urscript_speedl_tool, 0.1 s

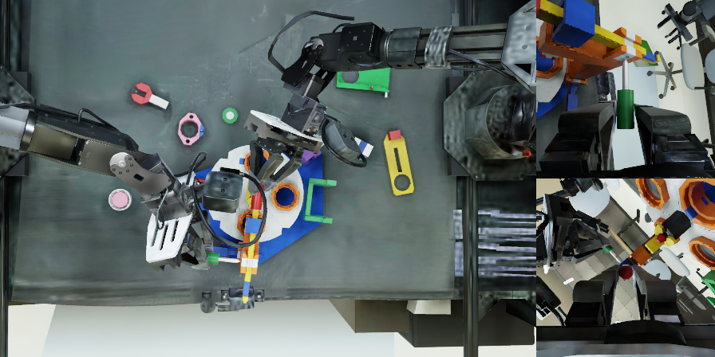R 25 691 6, -40 25 -88, 66 75 -9, 16. L -61 686 -93, 43 61 -66, -9 -70 -71, 15. Camera 852, 6 100 3, 100 -6 0

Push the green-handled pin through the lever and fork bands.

speedl(in_tool([0.000, 0.000, 0.000, 0.00, 0.00, 0.00]), a=5) # right
rq_move(255) # right
speedl(in_tool([0.024, 0.002, 0.012, 0.00, 0.00, 0.00]), a=5) # left
rq_move(255) # left
